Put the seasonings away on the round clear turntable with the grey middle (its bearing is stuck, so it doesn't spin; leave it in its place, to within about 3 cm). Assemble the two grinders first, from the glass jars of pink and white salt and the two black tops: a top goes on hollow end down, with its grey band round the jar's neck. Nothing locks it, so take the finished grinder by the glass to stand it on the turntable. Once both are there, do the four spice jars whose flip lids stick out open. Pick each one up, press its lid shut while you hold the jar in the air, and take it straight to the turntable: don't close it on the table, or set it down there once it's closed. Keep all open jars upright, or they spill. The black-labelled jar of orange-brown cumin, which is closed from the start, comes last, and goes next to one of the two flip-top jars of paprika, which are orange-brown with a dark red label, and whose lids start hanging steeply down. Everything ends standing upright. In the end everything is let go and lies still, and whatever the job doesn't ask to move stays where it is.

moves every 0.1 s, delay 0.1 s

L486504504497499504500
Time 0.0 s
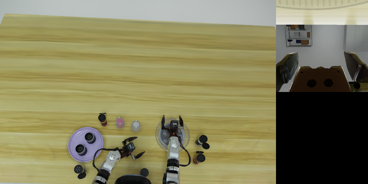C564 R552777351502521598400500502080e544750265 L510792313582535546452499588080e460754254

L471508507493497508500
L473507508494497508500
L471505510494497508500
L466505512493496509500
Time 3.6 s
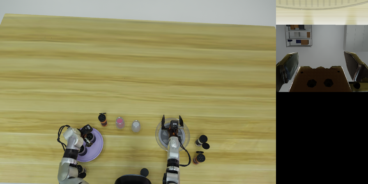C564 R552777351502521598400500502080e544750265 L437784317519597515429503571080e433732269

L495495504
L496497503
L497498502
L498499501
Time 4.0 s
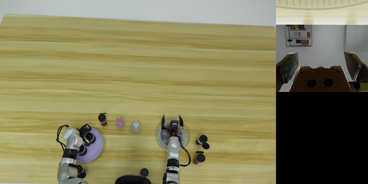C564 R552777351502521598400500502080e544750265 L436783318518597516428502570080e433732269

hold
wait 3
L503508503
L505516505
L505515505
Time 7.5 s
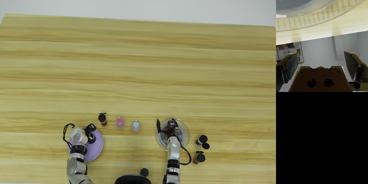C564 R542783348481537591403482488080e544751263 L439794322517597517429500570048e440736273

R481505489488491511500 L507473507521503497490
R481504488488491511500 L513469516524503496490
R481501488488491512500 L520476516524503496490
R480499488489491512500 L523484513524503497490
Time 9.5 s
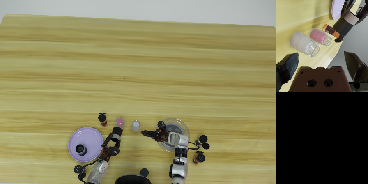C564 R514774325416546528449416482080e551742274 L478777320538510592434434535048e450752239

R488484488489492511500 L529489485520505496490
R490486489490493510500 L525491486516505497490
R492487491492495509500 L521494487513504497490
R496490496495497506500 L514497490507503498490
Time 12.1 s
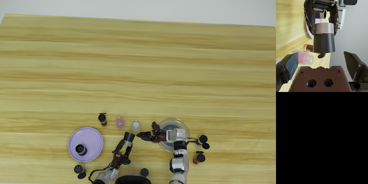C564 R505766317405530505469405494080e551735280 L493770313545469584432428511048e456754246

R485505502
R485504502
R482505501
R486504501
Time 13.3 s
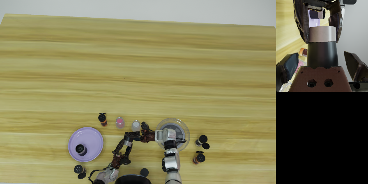C564 R493769319405529506470405495080e543737281 L493770313545469584432428511048e456754246

R498502499
R498501499
R498501499
R498501498
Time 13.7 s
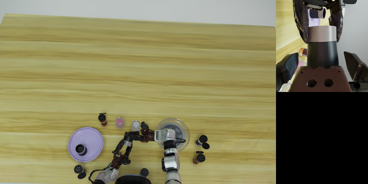C564 R492769319405529506470405495080e542737281 L493770313545469584432428511048e456754246

hold
hold
hold
hold
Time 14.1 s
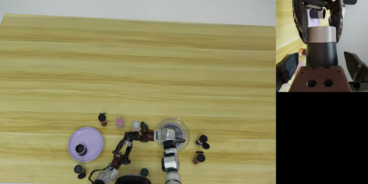C564 R492769318405530505470405494080e542737281 L493770313545469584432428511048e456754246

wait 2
R500500500500500501460
R500500500500500501460
R500500500500500500460
R500501500501500499460
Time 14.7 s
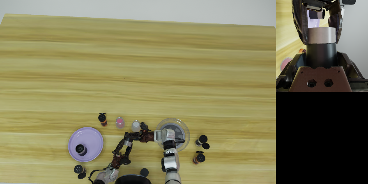C564 R492769318404529505471404494053e542738281 L493770313546470584432428511048e456754246

R500501500501500499460
R500501501500500500460
R501500501
hold
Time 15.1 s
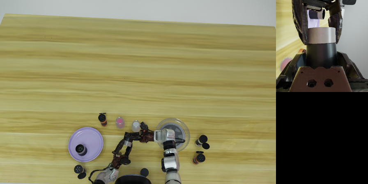C564 R492769318404529505471405494053e542738281 L493770313545470584432428511048e456754246

hold
hold
hold
L501499500500500501531
L501499500500500500531
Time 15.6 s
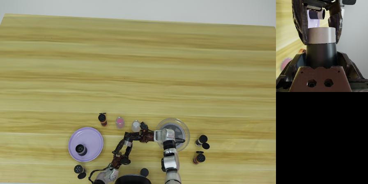C564 R492769318405529505470405494053e542737281 L493770313545470584431428511052e456754246

L500499500500500500526
R498498500 L499502500499500501507
R498498500 L499502500
R498498500
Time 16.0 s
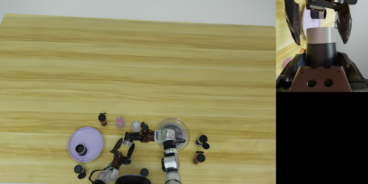C564 R492770318405530505470405494053e542737281 L494770313546470583432428511078e456754246

R498498500
R499499500
hold
R506492506505499496490 L496503505494498497500
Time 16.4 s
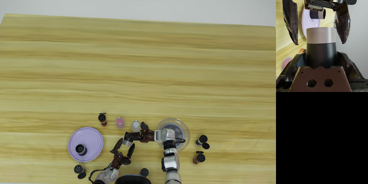C564 R492769318404529505471405494053e543737282 L494770313546470584432428511078e456754245

R512486513509499493490 L493507510488498495500
R516481516513498489490 L490508513485497493500
R516481517514498488490 L491507514485498493500
R516482516516498487490 L491507514485498493500
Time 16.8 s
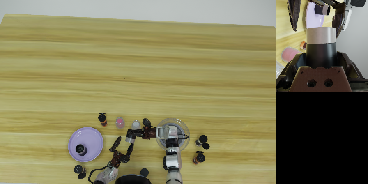C564 R496765323408538507461409483053e544735283 L492772315543480588428433520078e456754244

R516482516516498486490 L491506515485498493500
R517483516517498485490 L491506515485497493500
R518484517517498485490 L490506515484497493500
R517487518517498484490 L491506515484498493500
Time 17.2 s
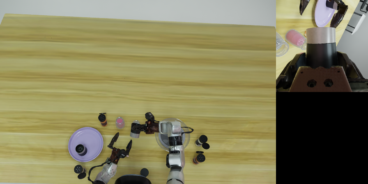C564 R501759328415551513448422466053e547731284 L489775320540494592423444530078e457754243

R516489519516498484490 L491505515485498493500
R509498523517498484490e503484507 L491505515484498493500
R503507526517498484490e498487507 L491505515484497492500
R495514524516498485490 L490505516483497492500
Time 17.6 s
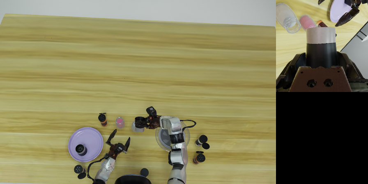C564 R505756335425563522436442450053e548727286 L486778325538510592418457538078e457754243

R491517522516499485490 L489506516482498492500
R490518521518499485490 L488507516482498492500
R490516521518499485490 L487508514482497492500
R496510516513500489490 L490506509488498495500
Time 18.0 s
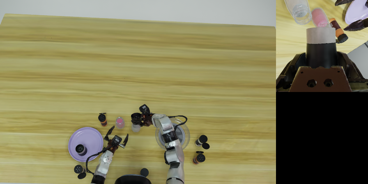C564 R500761341435570531431463438053e544726288 L483780330537527589413475543078e457754246

R498511514511500490490 L490504507489499495500
R497509514511500490490 L490504508490499496500
R495509513511500490490 L490503509490498496500
R499505511509501493490 L493502506493499497500
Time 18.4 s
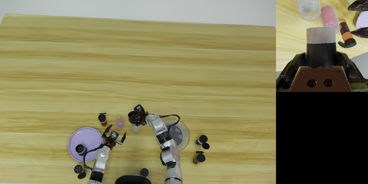C564 R497766345444573539428481433053e540727288 L479783333537539584411488544078e456754250

R500504509508500494490 L493501505494499498500
R499504508507500494490 L493499506495499498500
R498506507506500494490 L493499506495499498500
R499506508506501494490 L493499506496499498500
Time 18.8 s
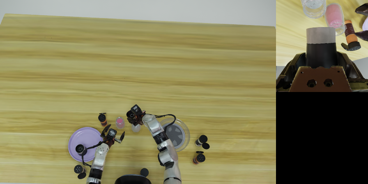C564 R495768346447573543428489431053e537728288 L478784333538545581410495544078e455753252

R499504509507501494490 L493499506496499499500
R499503509507500494490 L492501506495499499500
R500501507506500496490 L493500505497500499500
R502500506504500497490 L495499503
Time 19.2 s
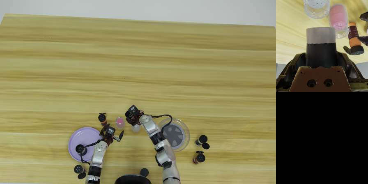C564 R494770348450573546428496430053e535728288 L476785334538548579410499544078e455753254

R502499504503501498490 L497498503
R503500503 L498497503
R502499503 L498497503
R502499502 L498497504
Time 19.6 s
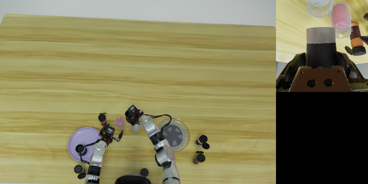C564 R494770349452573548428498430053e535728288 L476785334539549578410500544078e455753255

R502499502 L498497503
R502499501 L498498502
hold
hold
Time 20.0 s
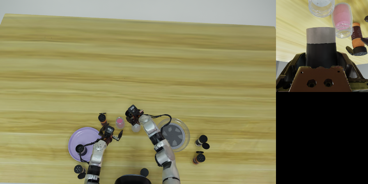C564 R494769349452573549428499430053e535728288 L475785335538548579410500544078e454753255

hold
hold
hold
hold
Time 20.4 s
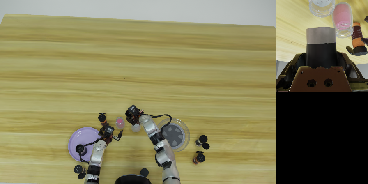C564 R494769349452573549428500431053e535729288 L475785335538548579410500544078e454753255

hold
R500506500
R500513499
R501514499
R500513498
R501508497
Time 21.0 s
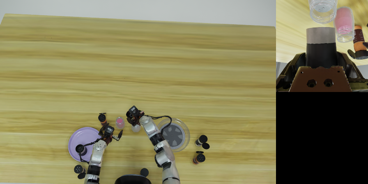C564 R496773349453573550427500432053e535730287 L475785335538548579410499544078e454753255

R501506495
R502503494
R503501494
R504500494
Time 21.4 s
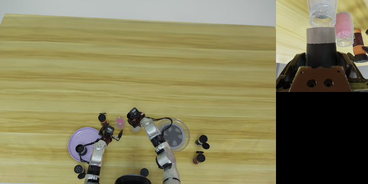C564 R497775347453573550427500431053e537732286 L475785335538548579410499544078e454753255

R503500493
R504500493501499502490
R503500493502499504490
R503499493505499507490
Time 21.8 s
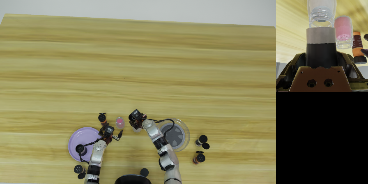C564 R499776345453572550428500431053e540735284 L475784335538548579410499544078e454753255

R501498494508499510490
R501496495510499511490
R501496495510499511490
R502497494510500511490
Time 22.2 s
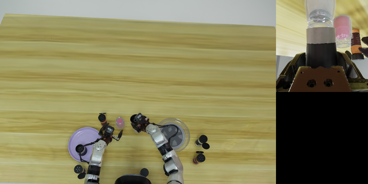C564 R501776343446562556428500431053e545740278 L475784335538548579410499544078e454753255

R502497495511500511490
R502498495511499511490
R503499495511499510490
R503499495511499510490
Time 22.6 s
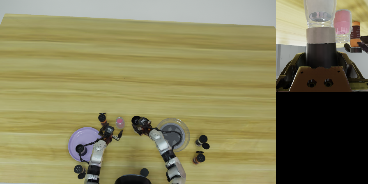C564 R502776341439548563428500431053e549745272 L475784335538548579410499544078e454753255

R504500495510500510490
R503501496509500509490
R502502497507500508490
R501503498504500505490
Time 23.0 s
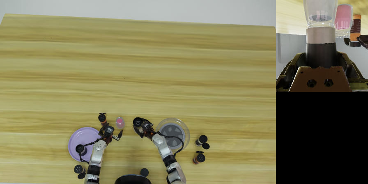C564 R504776340434532569428500431053e549747267 L475784335538548579410499544078e454753255

R500504498502500503490
R499504498
R499504498
R499504497
